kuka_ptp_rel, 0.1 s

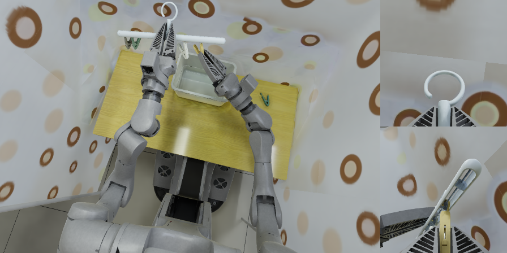R joints -76 -13 -12 -93 48 -9 46, 596 52 410, 48 78 40, 87 -34 -37, 13. L joints 83 9 9 -147 -25 52 31, 635 180 467, 100 3 1, 3 -99 12, 14. Camera 177 7 1087, 22 5 -97, 21 -98 0

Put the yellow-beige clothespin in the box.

R: PTP_REL {A1 -1.37, A2 -0.30, A3 0.03, A4 -2.90, A5 -0.94, A6 -0.38, A7 -2.83}
R: GRIP(9.8)
L: GRIP(0.0)
